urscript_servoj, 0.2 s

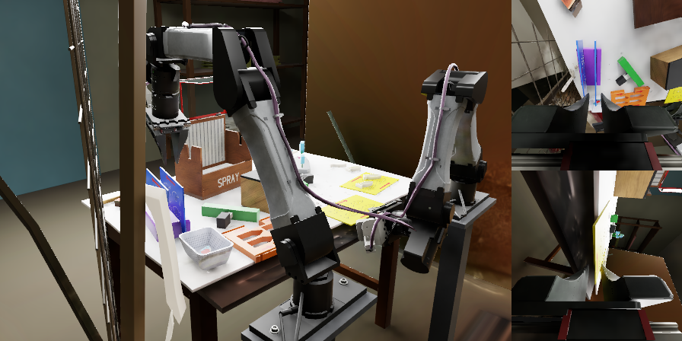R joints 97 129 53 -51 71 37, 130 -98 1, 96 -8 -26, 26 -1 97, 25. L joints -4 121 123 -77 4 12, 428 278 169, 26 -8 -96, -29 -96 0, 24. Camera -345 777 427, 68 -67 -31, -71 -71 -1
servoj([1.6893, 2.2452, 0.9329, -0.8926, 1.2453, 0.6462]) # right
rq_move(182) # right
servoj([-0.0676, 2.1122, 2.1419, -1.3357, 0.0614, 0.2178]) # left
rq_move(186) # left

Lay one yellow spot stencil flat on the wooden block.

servoj([1.6907, 2.2400, 0.9377, -0.8946, 1.2450, 0.6497]) # right
rq_move(185) # right
servoj([-0.0693, 2.1127, 2.1430, -1.3395, 0.0567, 0.2174]) # left
